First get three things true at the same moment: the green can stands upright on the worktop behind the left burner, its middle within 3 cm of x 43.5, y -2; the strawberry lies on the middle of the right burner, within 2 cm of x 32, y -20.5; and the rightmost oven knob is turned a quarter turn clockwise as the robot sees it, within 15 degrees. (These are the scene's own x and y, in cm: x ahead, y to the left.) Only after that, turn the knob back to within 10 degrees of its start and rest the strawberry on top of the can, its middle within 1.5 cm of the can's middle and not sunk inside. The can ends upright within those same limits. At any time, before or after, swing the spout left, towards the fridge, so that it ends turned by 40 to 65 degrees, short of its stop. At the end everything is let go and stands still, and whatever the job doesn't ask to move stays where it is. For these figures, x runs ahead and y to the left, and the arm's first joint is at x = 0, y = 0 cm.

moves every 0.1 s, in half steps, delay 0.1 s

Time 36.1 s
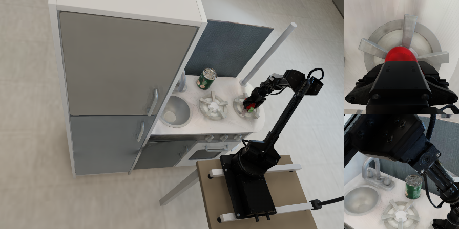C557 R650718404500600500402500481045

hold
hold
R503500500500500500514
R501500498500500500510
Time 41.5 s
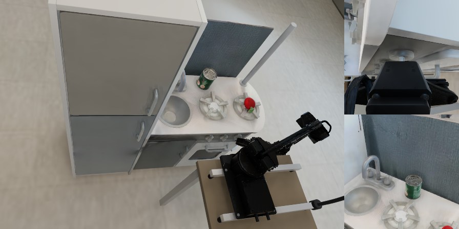C557 R643738370412528538469405497008

R495500503492502546492
R495502503496502533493
R498502506499502517493
R500500506
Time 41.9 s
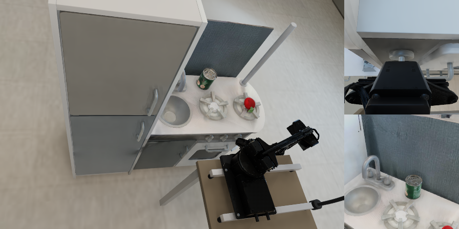C557 R643737370408507538493400501008

R502500507
R501500508
R501500508
R501500508
R502500507
R500500506
R500500506
R502500504
R502500504
hold
R500500503503502487493
R502502504505502473493
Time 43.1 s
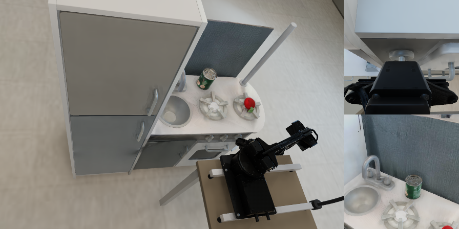C557 R643737370408506538494400501008

R505506504506502453493
R503506503507500443492
R506504502506498437492
R507502504506498437492
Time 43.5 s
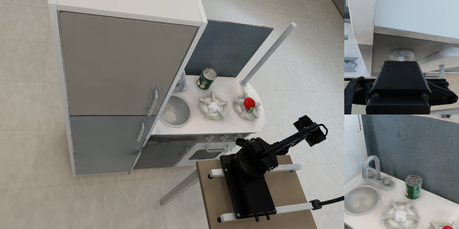C557 R643738370416535541459409495008

R505502504506498437493
R506500502508498438493
R504500501506498437493
R504500501506498437493
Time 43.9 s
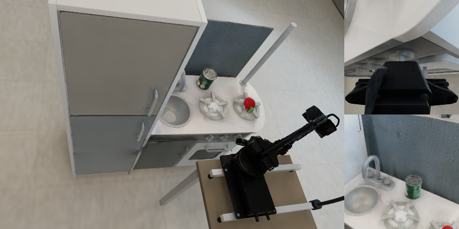C557 R643739370435562544428432490008

R502500501505498439493
R502498501505498441493
R503500500504498443493
R500500500502498444493
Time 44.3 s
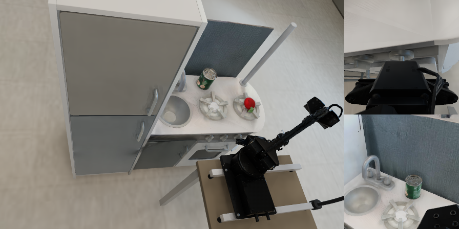C557 R643740370468581549405471487008

R497500500501498456493
R496500502502496470492
R496500502503496487515
R497500500501498498515
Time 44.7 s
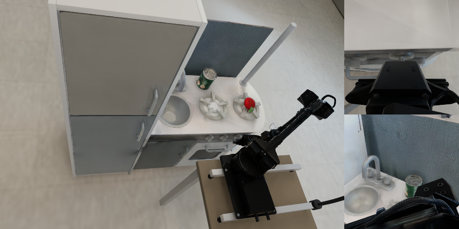C557 R644741370493587548401499487009

R498500499502498501512
R497498497
R495498496
R497498497
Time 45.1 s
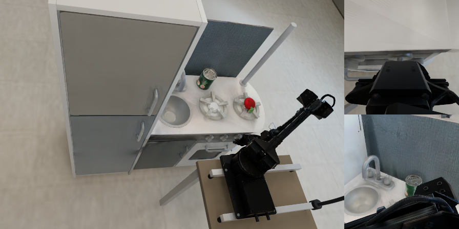C557 R645741371494587549401500487022

R497500497
R495500496
hold
R497500497
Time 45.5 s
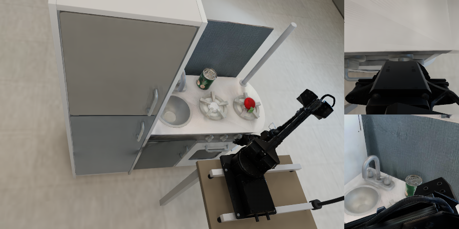C557 R644741371493587549401500487022

hold
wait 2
R501492493496500499500
R502482486491500498500
R504452483482498490508
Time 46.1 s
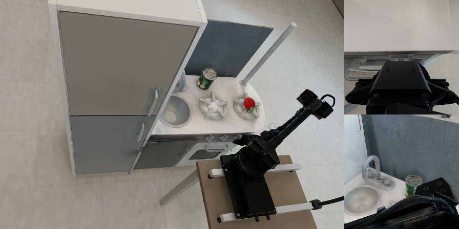C557 R644741371493587549401500486022

R504424483475498484508
R509398505472494474515
R509382523472488468512
R508384559476486469517
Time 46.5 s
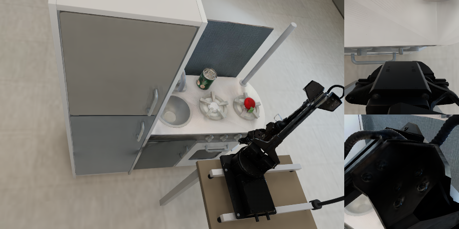C557 R645727366502596529401507486036

R507396585478486473511
R505416606480494486509
R503430623484502497500
R503448623487510510500
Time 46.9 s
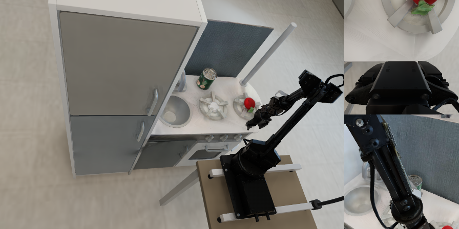C557 R648709382513599507403514479052

R501460619489514517500
R503486605492512519500
R500512584493508518500
R496528549492504512500
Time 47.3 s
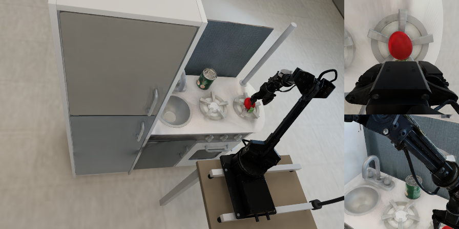C557 R651702402505600503401506489053

R493532520495502509500
R489520504495500506500
R494508500
R494500500
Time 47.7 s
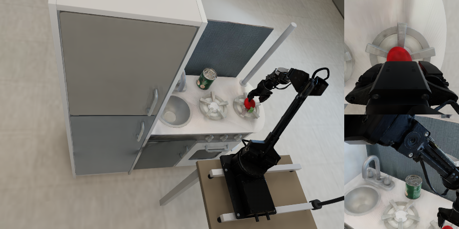C557 R651707407502600501400502490053

R494498500
R494498498
R494498498
R494500500
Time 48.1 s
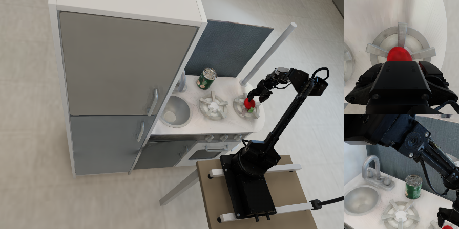C557 R651707407501600501400501490053

hold
hold
hold
hold
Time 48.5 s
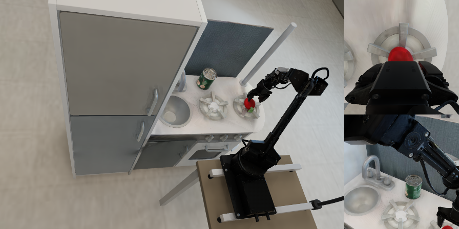C557 R650707407501600500400501490053

R500508500
R499518502
R499530502500498500500
R499536504
R500536506503498500500
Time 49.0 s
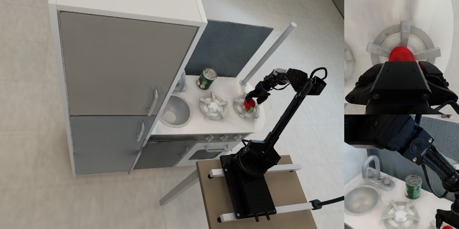C557 R650710406500600498401500489053

R499536504
R502526504
R502520504
R502512504504500498482
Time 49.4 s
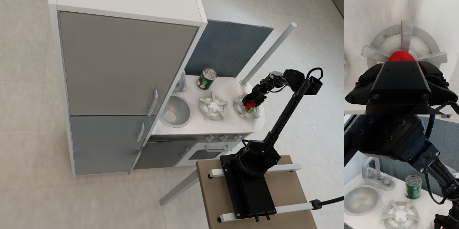C557 R650716406499600498401499489053

R502504504504500498482
R502502504503500500488
R502502504501500498490
R502502504503500497490
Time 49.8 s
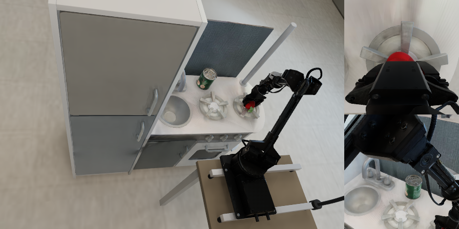C557 R650717407499600499401499488045

R500500503503500500490
hold
hold
hold
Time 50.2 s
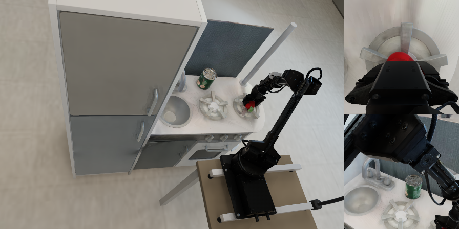C557 R650717407500600499401500488045

hold
R499482502
R497466500
R478440510
R460416519
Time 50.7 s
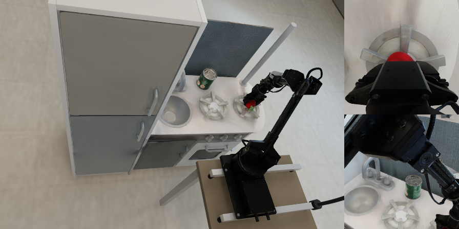C557 R650715408500600500401500488045

R432416534
R410426542
R393444546500494497490
R384456551500492497490
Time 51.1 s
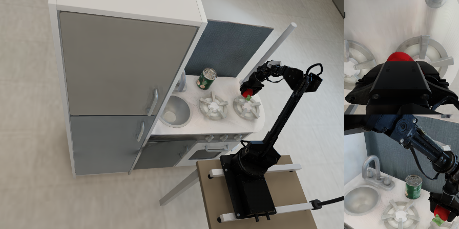C557 R634701414499600499400499490045

R380462553501492498490
R376468550500492500490
R383482545498492499490
R390498538497494497490
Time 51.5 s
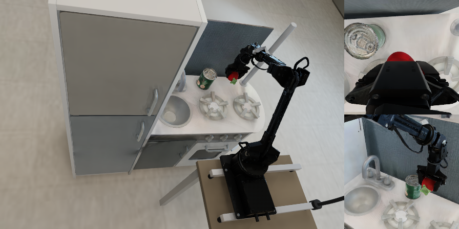C557 R614693426499600503401500489045

R411516527494494498490
R428526520494494498490
R455534509495496496490
R479536500
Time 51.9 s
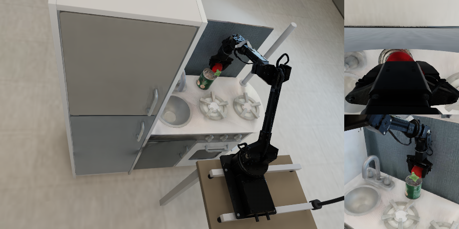C557 R600696431499600502401500487045

R493528499
R500518500
R503508503
R504502501
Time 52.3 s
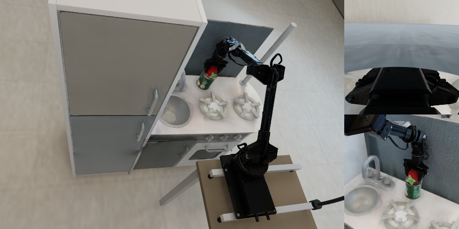C557 R598701431500600499401500486045

R504502501
hold
R504500501
R504500501
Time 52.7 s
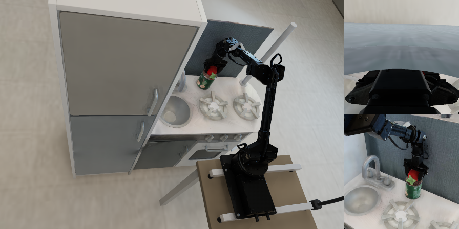C557 R598701431500600500401500486045

hold
hold
R502500501500500500514
R502500501500502500509
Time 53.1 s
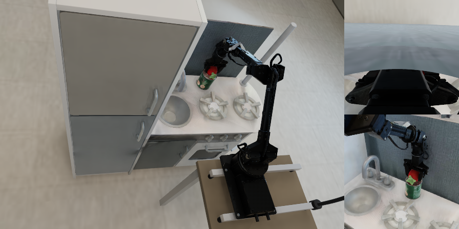C557 R598701431501600500401501486046

R503502500500500500507
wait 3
R499484502
R498466499
R500450487
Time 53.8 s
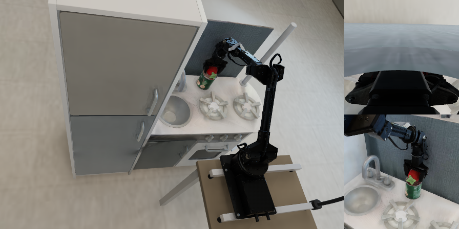C557 R598701431501600500401501486053

R499432476
R490438450
R481454429
R455476417500496500500
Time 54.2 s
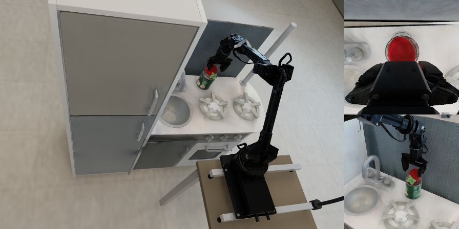C557 R598692425501600499401501487053

R436490415503490500500
R425506413502488501500
R418514417502486501500
R421512436502492501500
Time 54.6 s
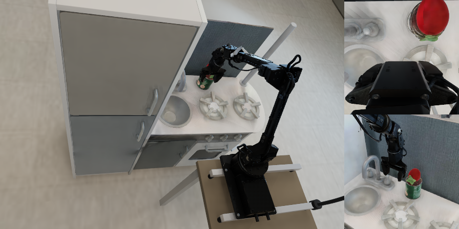C557 R586694407501600500401501484053

R425510447
R431506457500512500500
R437502463500528500500
R439500467500542500500
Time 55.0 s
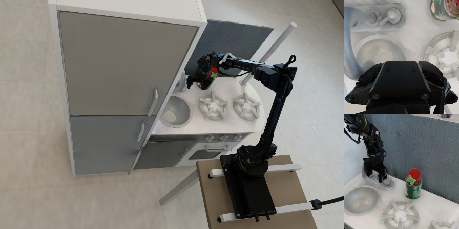C557 R575695400501600500400501493053

R441498468500552500500
R438500471498554499500
R440500478498554499500
R442500482498550499500
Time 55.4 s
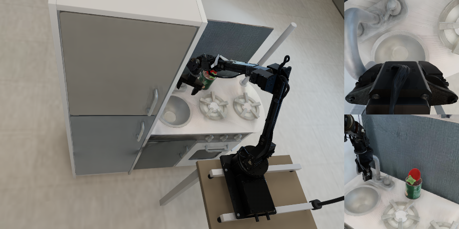C557 R563695396502600500409501541053

R446502486498544499500
R461502490498530499500
R474504491497518497500
R488502492495508496500
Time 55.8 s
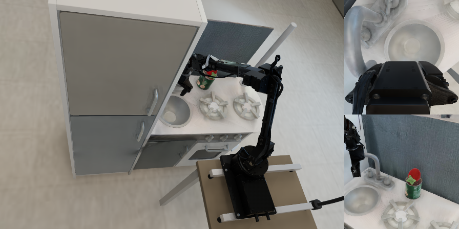C557 R556695396501600500422501563053

R495502493
R500502494
hold
hold
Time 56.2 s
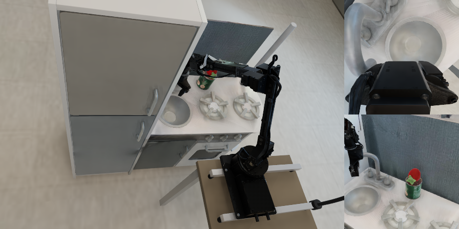C557 R555695395502600500422502563053

R501500496
hold
hold
hold
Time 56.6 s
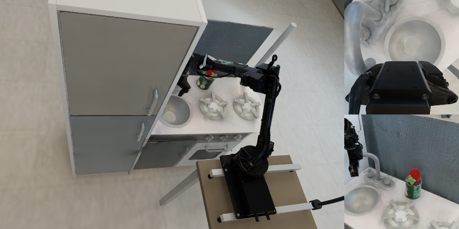C557 R555695395503600499422503563053

R509498486
R515496473
R519486450
R520476430
R512472434506500505500
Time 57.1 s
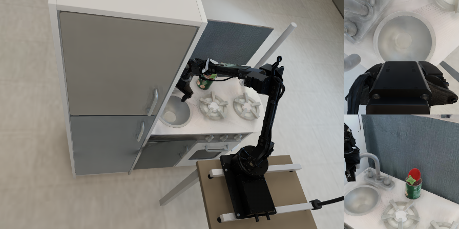C557 R559695388505600496423507563053

R504472446506498505500
R499480470505498504500
R495488490
R494494500
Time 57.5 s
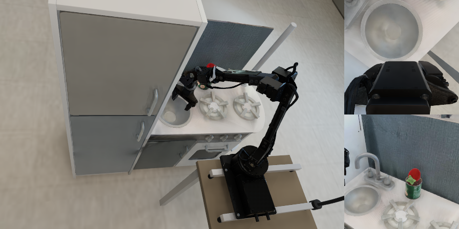C557 R560692378505600497422505563053

R499496502
R499496502
hold
hold
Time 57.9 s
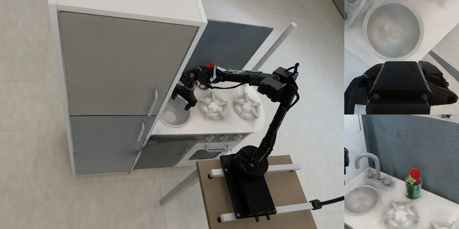C557 R560691379504600499422504563053

hold
hold
hold
hold
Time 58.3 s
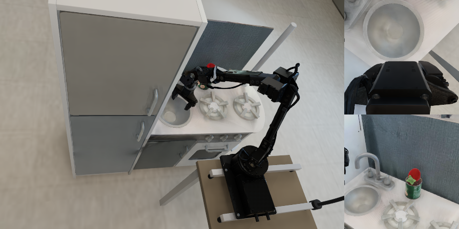C557 R560691379504600499422504563053

hold
hold
hold
hold
